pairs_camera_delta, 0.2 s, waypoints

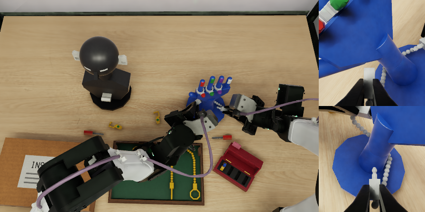R 208 14 884, -73 -17 66, 34 -93 14, 11. L 102 3 858, 44 -68 58, 62 70 35, 11. Camera 871, 1 -40 -92

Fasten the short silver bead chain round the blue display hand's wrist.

R: position x=-10 y=-2 z=-17 rotation rx=+6.9 ry=-1.6 rz=-10.8 grip=-11 | L: position x=+5 y=+16 z=+2 rotation rx=+8.8 ry=-8.4 rz=+10.9 grip=-11
